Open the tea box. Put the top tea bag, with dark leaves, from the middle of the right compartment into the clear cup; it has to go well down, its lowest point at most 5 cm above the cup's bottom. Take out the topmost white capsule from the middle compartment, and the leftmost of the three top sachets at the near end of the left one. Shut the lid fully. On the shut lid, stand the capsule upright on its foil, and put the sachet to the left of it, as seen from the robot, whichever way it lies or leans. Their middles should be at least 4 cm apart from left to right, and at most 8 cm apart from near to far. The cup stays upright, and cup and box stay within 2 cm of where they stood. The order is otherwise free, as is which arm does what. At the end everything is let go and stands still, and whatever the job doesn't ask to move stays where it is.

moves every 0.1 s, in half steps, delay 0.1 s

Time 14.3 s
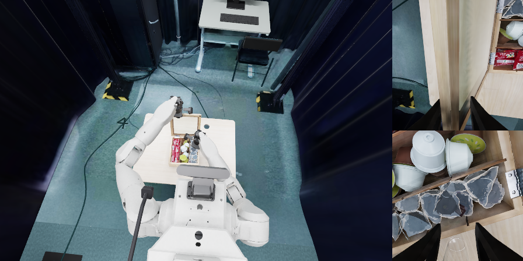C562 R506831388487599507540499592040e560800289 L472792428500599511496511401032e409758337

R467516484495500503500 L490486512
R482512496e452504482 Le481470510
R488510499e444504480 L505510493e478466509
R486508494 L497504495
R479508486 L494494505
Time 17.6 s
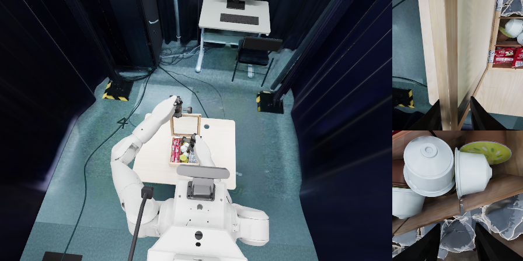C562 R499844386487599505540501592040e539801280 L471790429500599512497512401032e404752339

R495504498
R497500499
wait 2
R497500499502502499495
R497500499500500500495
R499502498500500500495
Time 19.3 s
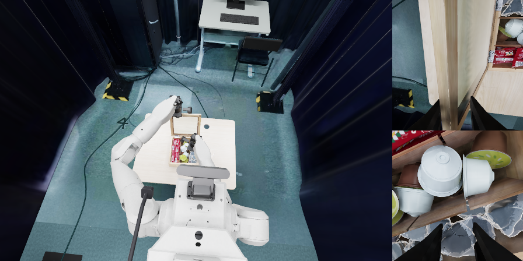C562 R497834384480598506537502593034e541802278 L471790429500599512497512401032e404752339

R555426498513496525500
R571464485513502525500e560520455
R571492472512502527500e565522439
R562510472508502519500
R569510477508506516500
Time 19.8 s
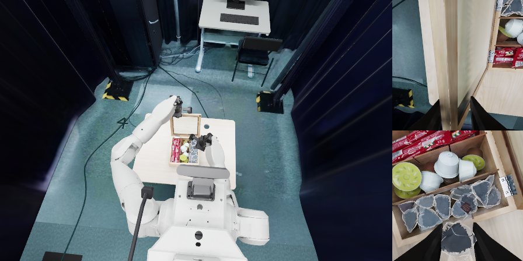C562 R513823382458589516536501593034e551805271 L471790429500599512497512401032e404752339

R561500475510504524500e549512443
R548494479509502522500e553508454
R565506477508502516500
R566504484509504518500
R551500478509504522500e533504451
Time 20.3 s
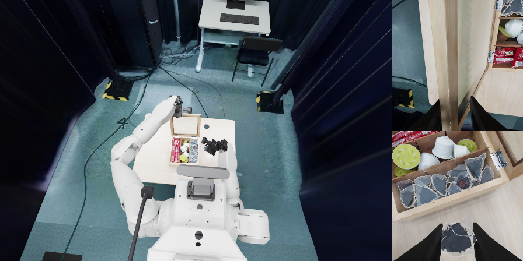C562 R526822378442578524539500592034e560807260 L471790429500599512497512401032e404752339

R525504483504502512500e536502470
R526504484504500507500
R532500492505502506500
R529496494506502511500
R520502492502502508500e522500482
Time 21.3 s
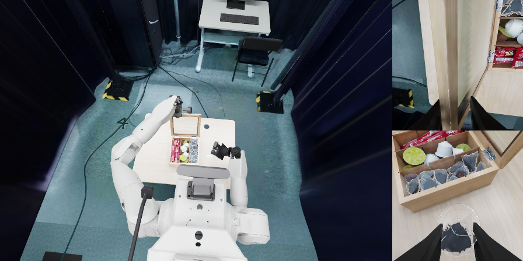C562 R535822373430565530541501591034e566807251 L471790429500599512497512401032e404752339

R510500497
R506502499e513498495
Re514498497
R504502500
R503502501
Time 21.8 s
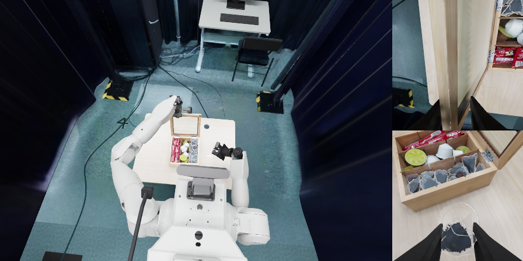C562 R537821373429563531541501591034e567807250 L471790429500599512497512401032e404752339

R501502502
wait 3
R482510509
R465520516
R468518512
R477516512
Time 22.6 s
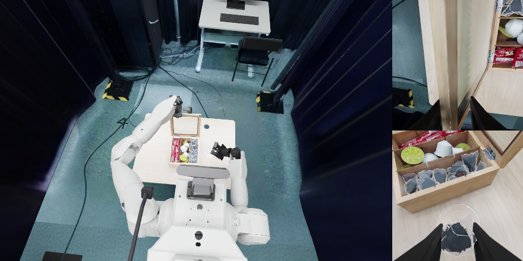C562 R532825374429564530541501591034e566807250 L471790429500599512497512401032e404752339

R485520510
R489520508
R488518504
R495516503
R499516503
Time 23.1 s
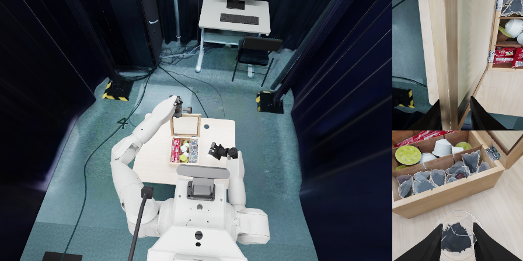C562 R531829375430564531541501591034e564807251 L471790429500599512497512401032e404752339

R498514501
R498514501
R498514501
R498514501
R498510501
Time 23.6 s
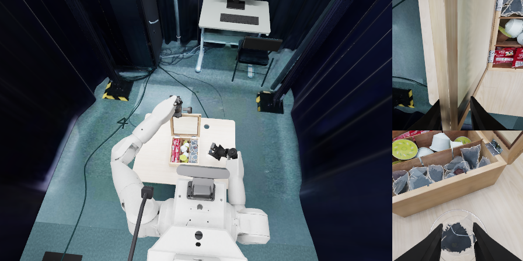C562 R531833376430564531541500591034e564807251 L471790429500599512497512401032e404752339

R498506501
hold
R498500501500500500514
R498500501500500500508
hold
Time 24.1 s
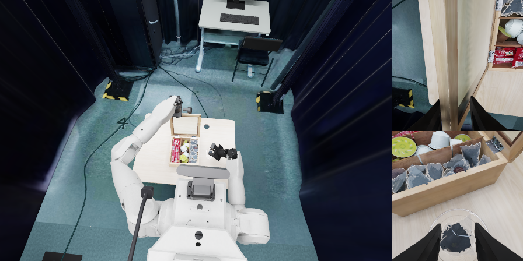C562 R531833376430564531541500591044e564807251 L471790429500599512497512401032e404752339

hold
hold
hold
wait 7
R500480500
R499460498
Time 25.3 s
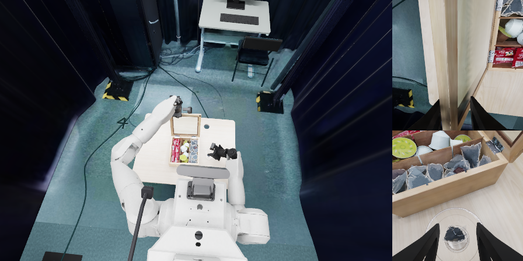C562 R530833376430564531541501591042e564807251 L471790429500599512497512401032e404752339

R500446500
R501444502
R485460506501496493500
R471474509501492484500
R447488510499488476500
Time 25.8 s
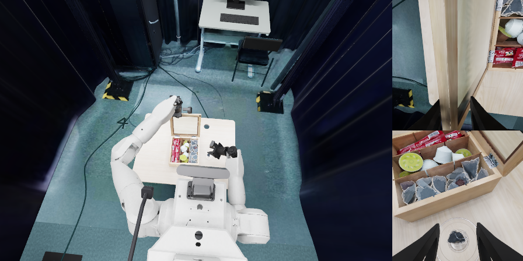C562 R526824376432567529539500592042e565807255 L471790429500599512497512401032e404752339

R439496514499486469500
R435500518498484467521e529492564
R436500520498484467521e527490574
R445502524498486465513
R445500524498486467500
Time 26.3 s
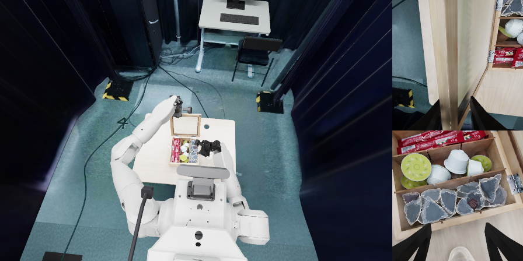C562 R509825378450584519525493597062e567805268 L471790429500599512497512401032e404752339

R438500524498486467500
R435502523498486467500
R436508525499488471500
R440510523500490479500
R453512518500494487500
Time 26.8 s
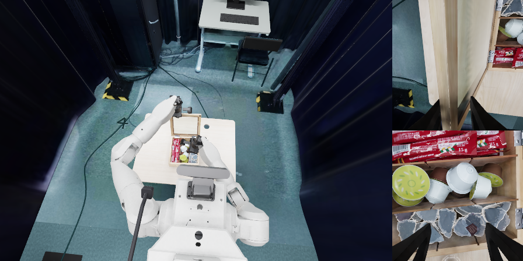C562 R493828382472595513511490599062e565802284 L471790429500599512497512401032e404752339

R464516510500496491500
R471520506499498494500
R474518507e465498502
R478516505500500496500e466500500
R480510504
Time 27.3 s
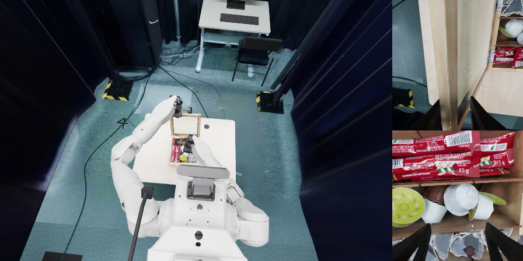C562 R487832383477597511508490599062e559800289 L471790429500599512497512401032e404752339

R484510499499498498500
R488510502
R488508504
R487506505501500497500
R488506504
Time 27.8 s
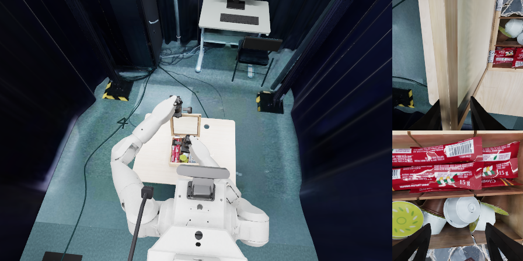C562 R483835384478597511507491599062e555800289 L471790429500599512497512401032e404752339

R493502504
hold
hold
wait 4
R498506501
R497512504
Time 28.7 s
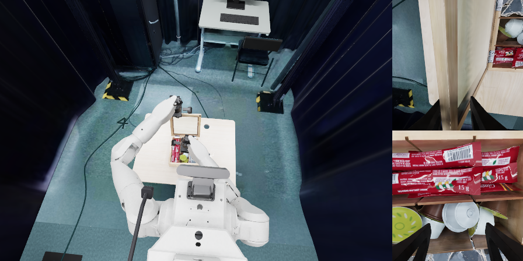C562 R482835384479597511507490599062e553800290 L471790429500599512497512401032e404752339

R496514502
R494514501
R494514501
R496512500
R495512498
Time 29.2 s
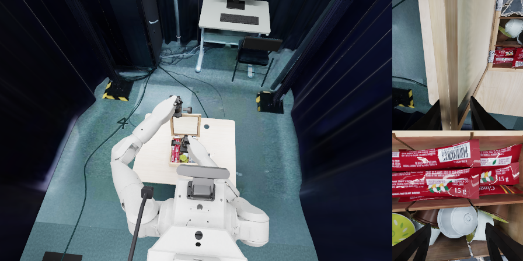C562 R481839385480597512507489599062e552799290 L471790429500599512497512401032e404752339

R495512498
R495516498
R496516497
R497516499
R497516499
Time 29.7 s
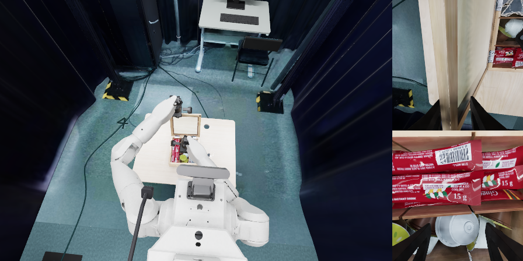C562 R481841386480597512507489599062e551799289 L471790429500599512497512401032e404752339

R496518497
R496520497
R500500500500500500500
R500500500
hold
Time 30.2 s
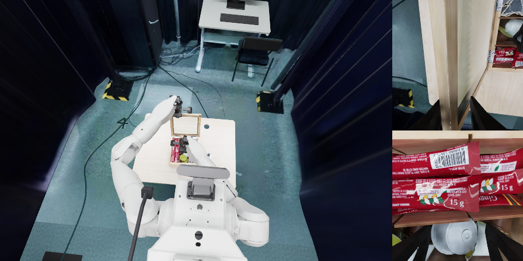C562 R480843387479597513507489599063e550799289 L471790429500599512497512401032e404752339

hold
R501502497500500500495
R501502497500500500495
R500500500500500500494
R501500502500500500494
R501500502500500500495
R501500502502500499494
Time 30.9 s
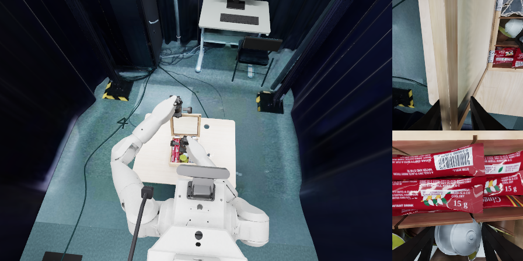C562 R479843386479597511507490599054e550799289 L471790429500599512497512401032e404752339

R501500502502500499495
R502500504502500499495
R502500504500500500507
R503490501
R505478497
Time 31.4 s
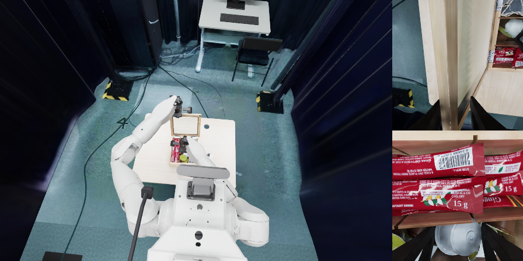C562 R479843386479597512507490599053e551799290 L471790429500599512497512401032e404752339

R514440493
R519404490
R537402506505496504500
R549420520506494508500
R564460527507490512500
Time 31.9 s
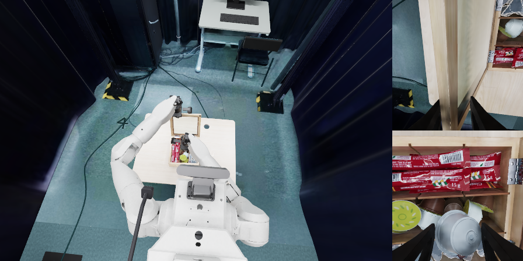C562 R485824388476596516506485599053e557799292 L471790429500599512497512401032e404752339

R569490532507488512500
R568506534507488514500
R562508528506486515500
R563506530507486514500
R565506534507488512500e552494504
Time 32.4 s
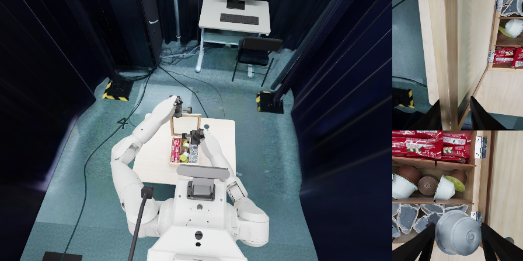C562 R499822397464591521498477597053e565799291 L471790429500599512497512401032e404752339

R542506516502492508500e539494506
R546506519501492506500
R552500531506488511500
R561496538510486515500
R549500524504494507500
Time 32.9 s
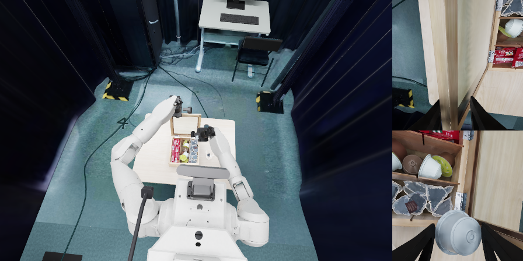C562 R512823406451584524491468594053e573797292 L471790429500599512497512401032e404752339

R550504521504494507500
R550500530506488511500
R558498537507486514500
R549496529506494508500
R546512523504494507500
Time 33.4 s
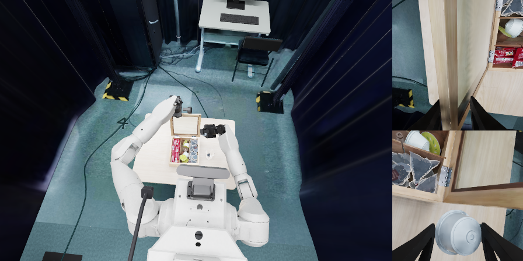C562 R525823414444579526488461591053e579796294 L471790429500599512497512401032e404752339

R541530522506488511500
R534532518502492508500
R522544507
R508556503
R504564498
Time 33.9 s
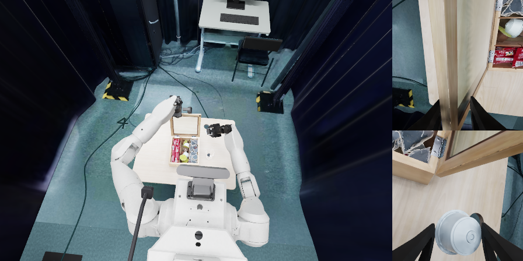C562 R531831418439575526486457589053e581794296 L471790429500599512497512401032e404752339

R496548493
R491536491
R493534495
R495536494
R496532493
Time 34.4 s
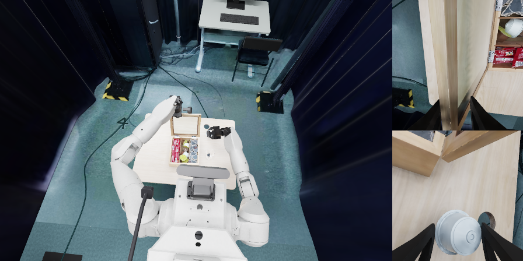C562 R532843418439575526486458589053e580795296 L471790429500599512497512401032e404752339

R495524494
R493518495
R495516494
R494514497
R494514497
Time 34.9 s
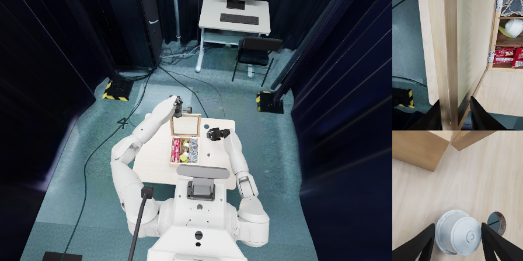C562 R532847418439575526486458589053e579795296 L471790429500599512497512401032e404752339

R494514497
R494508497
R495502496
R495498498
R496498497
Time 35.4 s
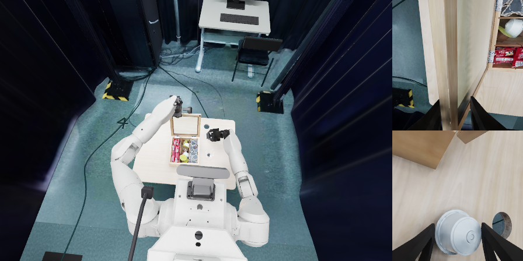C562 R531849418439575526486458590053e579795296 L471790429500599512497512401032e404752339

R495496498
R494498497
R495498496
R496500497
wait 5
R502506499
R500510500
R500514500
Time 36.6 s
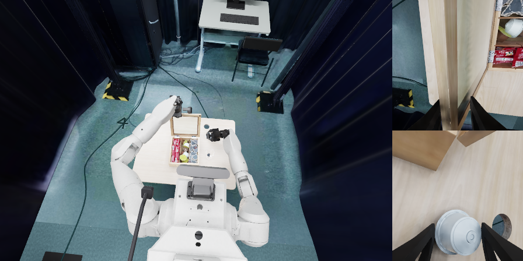C562 R531850417439575525485458590053e578795297 L471790429500599512497512401032e404752339

R500514500
R498512501
R501512502
R501514502
R501514502
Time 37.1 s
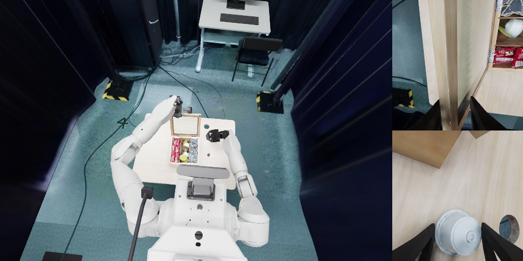C562 R531853417438575525485458590053e578795297 L471790429500599512497512401032e404752339

R502512499
R501512497
R503510496
R500500500
hold
hold
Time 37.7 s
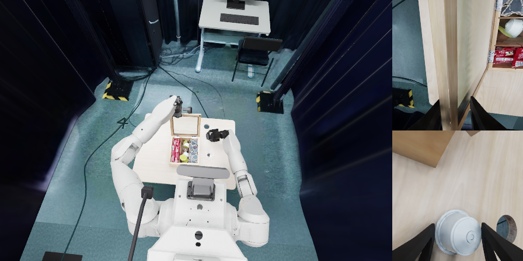C562 R530853418438574525485457589053e577794298 L471790429500599512497512401032e404752339

R501504497
R501504497
R502504499500500500516
R502502499500500500516
R501502497500500500511
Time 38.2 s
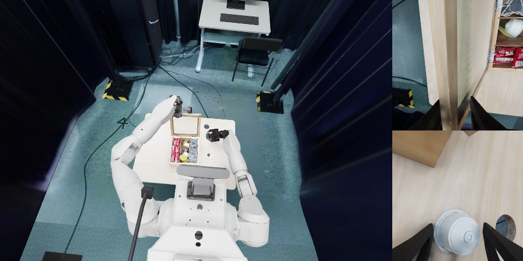C562 R530852419438574526486457589067e578794297 L471790429500599512497512401032e404752339

R500506496
R500504496
R500506496
R501504497
R501504497
R516464492500496500500
R531424486501494497500
R529390499507486492500
R526372520512480489500
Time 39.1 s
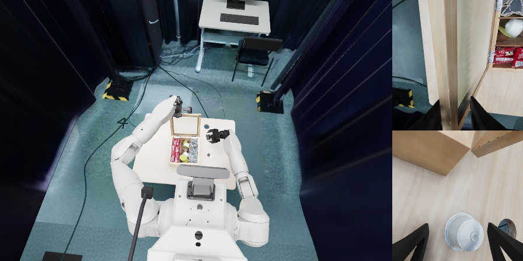C562 R532845413439577520478460589067e581794296 L471790429500599512497512401032e404752339

R504382516514472488500
R488400502516470487500
R476440472515468485500
R470470450512468485500
R471484441510468484500
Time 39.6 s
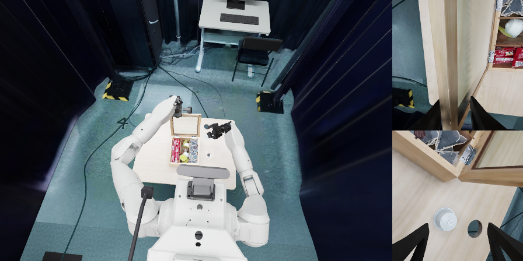C562 R529826409444582512451456575067e587792298 L471790429500599512497512401032e404752339

R472484442510468484500
R468480447512468485500
R464476449512468485500
R453482457510470485495e517490507
R442486467511472487495e508488519
